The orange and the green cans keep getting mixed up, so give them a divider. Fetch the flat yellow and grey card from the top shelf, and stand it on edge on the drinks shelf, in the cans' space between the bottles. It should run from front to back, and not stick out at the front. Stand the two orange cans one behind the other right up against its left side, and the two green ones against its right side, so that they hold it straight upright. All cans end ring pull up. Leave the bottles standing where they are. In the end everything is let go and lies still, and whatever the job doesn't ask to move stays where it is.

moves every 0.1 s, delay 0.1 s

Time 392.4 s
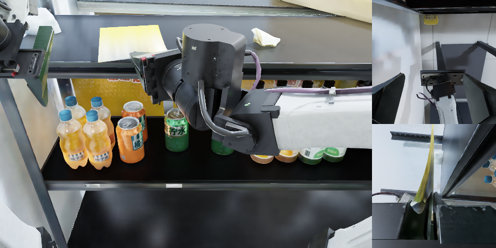C536 R478555377460497591505600506003 L431568359502590544600499497087

R503487489505501501498
R503489491505501501498
R502492494504502501498
R502496497503502501498
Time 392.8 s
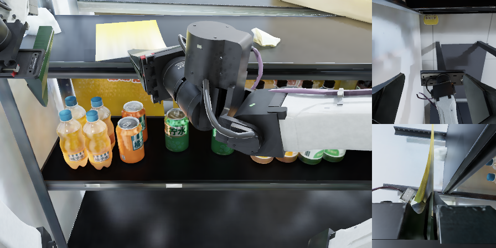C536 R478553374458494591505599509003 L431568359502590544600499497087

R501496497502502501498
R501496497502502502498
R501496497502502502498
R501496499502502502498
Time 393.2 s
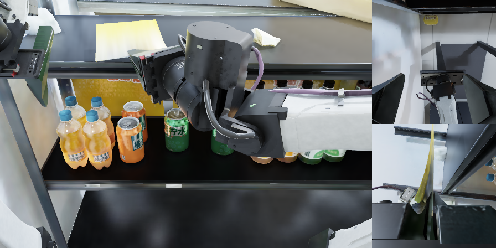C536 R478553374458494591506599509003 L431568359502590544600499497087

R502497500
hold
hold
hold
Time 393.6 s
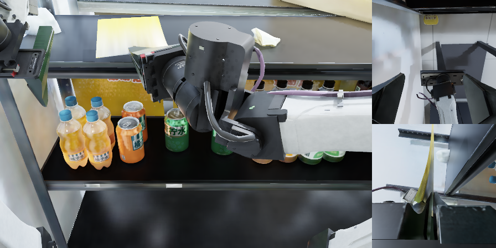C536 R478551373460492591504599511003 L431568359502590544600499497087

hold
R499502500
R499502500
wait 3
R502495487502498495498
R504490474503496490498
